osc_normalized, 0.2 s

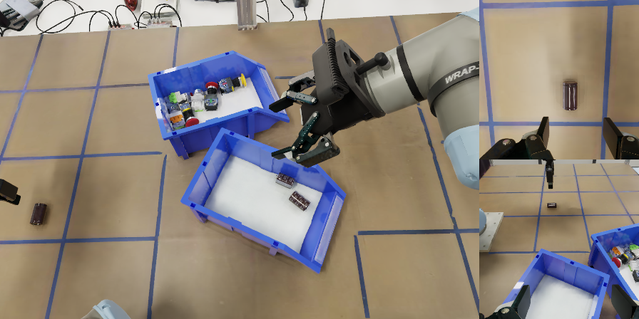R 427 -43 314, 1 76 -64, 100 -1 0, 87. L 382 551 139, 0 0 -100, 0 -100 0, 61. Camera 176 -7 766, 41 4 -91, -2 -100 -5

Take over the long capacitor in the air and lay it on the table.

done
